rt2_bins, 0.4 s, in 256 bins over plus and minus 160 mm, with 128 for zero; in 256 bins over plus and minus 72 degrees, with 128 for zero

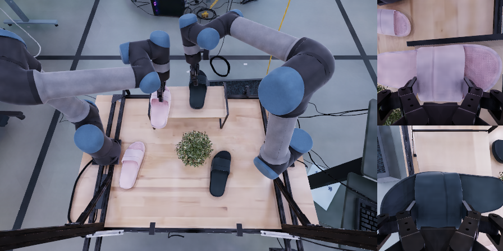R 337 -18 228, -29 -15 -95, -96 12 27, 64. L 238 154 229, -26 9 -96, 96 -4 -27, 66. Camera -299 4 1038, 42 2 -91, 1 -100 -1

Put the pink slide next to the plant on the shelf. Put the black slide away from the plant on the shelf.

0 128 128 123 128 128 128 181 128 129 122 128 128 128 176
